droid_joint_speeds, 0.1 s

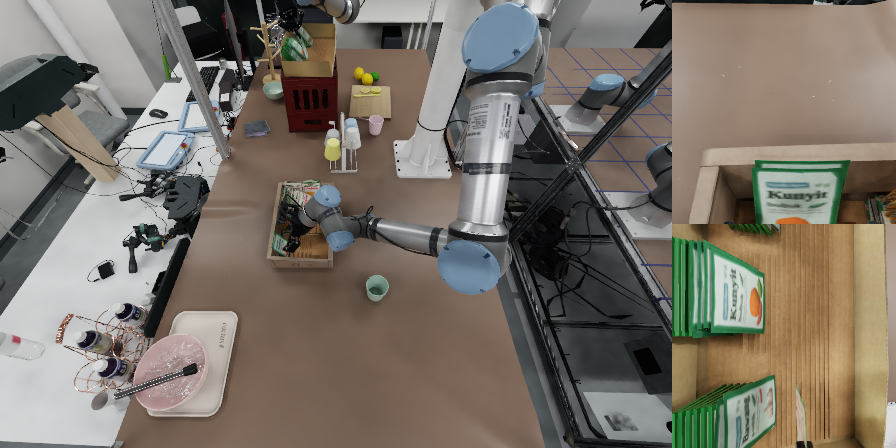R joints 72 -27 86 -160 137 96, 591 -289 450, -34 0 -94, -94 1 34, 1. L joints -53 -92 -91 -141 -97 -56, 595 547 94, 55 0 -84, 0 -100 0, 88. Camera 382 1113 1013, 2 -57 -82, -100 -3 -1

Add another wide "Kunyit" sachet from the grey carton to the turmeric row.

[-0.03, -0.05, 0.00, 0.09, 0.01, 0.04, 1.00, 0.01, -0.06, 0.12, -0.06, 0.01, -0.01, 0.00]
